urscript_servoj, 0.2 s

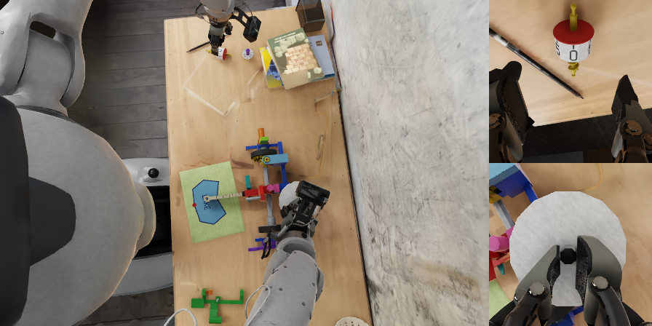R joints 37 -92 -76 -95 40 -15 -17, 462 2 161, 28 61 -74, 87 -48 -7, 13. L joints -39 -36 96 -85 -18 -18 -28, 285 542 81, -8 3 -100, -33 -94 0, 70. Camera 310 -26 949, 2 19 -98, 99 -10 0
servoj([0.6413, -1.6119, -1.3299, -1.6512, 0.7024, -0.2648, -0.2909]) # right
rq_move(228) # right
servoj([-0.6863, -0.6334, 1.6741, -1.4913, -0.3200, -0.3174, -0.4950]) # left
rq_move(107) # left

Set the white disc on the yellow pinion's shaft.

servoj([0.6518, -1.7066, -1.2391, -1.5351, 0.6923, -0.3091, -0.1204]) # right
rq_move(255) # right
rq_move(108) # left
